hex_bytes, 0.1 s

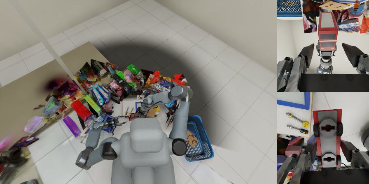R -26 1361 443, -43 89 -14, 30 -1 -95, 50. L -139 1367 404, 95 9 30, -30 0 95, 62. Camera 1647, 0 88 47, 100 1 0

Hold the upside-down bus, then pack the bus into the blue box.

800800800800800800EBF800800800800800800603
